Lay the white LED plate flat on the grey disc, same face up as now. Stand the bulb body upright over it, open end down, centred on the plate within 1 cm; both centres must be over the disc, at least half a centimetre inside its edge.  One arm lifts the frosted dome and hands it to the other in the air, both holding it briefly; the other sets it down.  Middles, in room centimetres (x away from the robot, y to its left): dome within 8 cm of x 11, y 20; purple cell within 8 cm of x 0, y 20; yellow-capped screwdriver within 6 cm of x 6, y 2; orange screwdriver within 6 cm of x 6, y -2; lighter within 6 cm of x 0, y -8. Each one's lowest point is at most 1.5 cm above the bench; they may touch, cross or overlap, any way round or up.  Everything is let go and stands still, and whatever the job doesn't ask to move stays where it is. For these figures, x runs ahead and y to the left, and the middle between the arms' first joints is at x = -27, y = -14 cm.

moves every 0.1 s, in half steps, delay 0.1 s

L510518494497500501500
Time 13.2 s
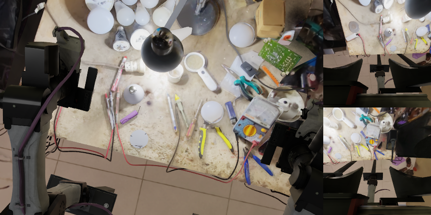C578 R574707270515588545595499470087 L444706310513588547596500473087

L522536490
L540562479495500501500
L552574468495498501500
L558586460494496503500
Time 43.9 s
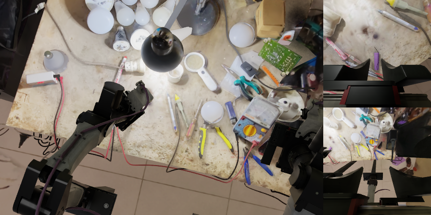C578 R574707270515588545595499470087 L475779308549581533557499418037

L494510494
L497504498
L497504498
hold
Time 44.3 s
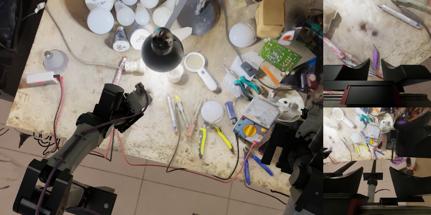C578 R574707270515588545595499470087 L474780307547582532558499419037

hold
hold
L500502500500500500492
L500500500500500500492
L500500500500500500484
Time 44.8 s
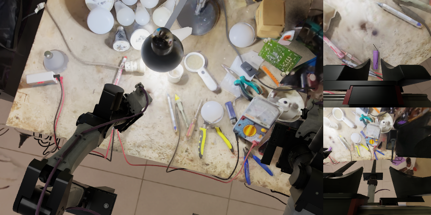C578 R574707270515588545595499470087 L474780307547582532558499419032

L500500500500500500484
L500500500500500500485
L500500500500500500489
L500500500500500500493
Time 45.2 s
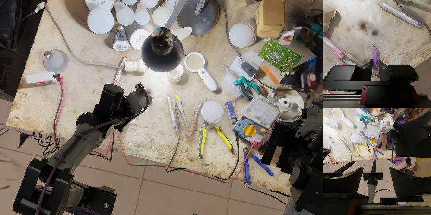C578 R574707270515588545595499470087 L474780307547582532558499419017

L500500500500500500493
L500500500500500500493
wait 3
L500478500
L500456500
L501420503
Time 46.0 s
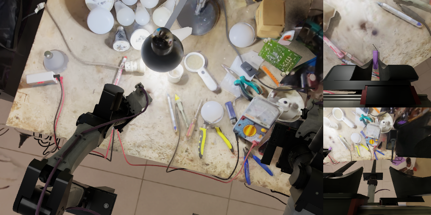C578 R574707270515588545595499470087 L473780306546583531558498419017

L508386518509500496490
L486380543517498491490
L457396549519498491490
L417446546516496493490
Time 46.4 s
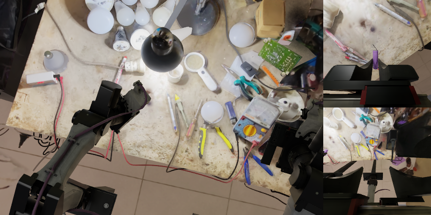C578 R574707270515588545595499470087 L470770304544585528559495420017

L396480543513500494490
L387498542513502494490
L384510536512506495490
L392516529509508496490
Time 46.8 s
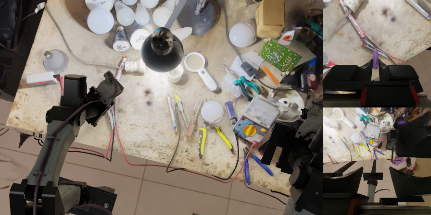C578 R574707270515588545595499470087 L451769310542584535567497426017

L400516527509510496490
L428516527512512495490
L447514531514512496490
L473514533515512497490
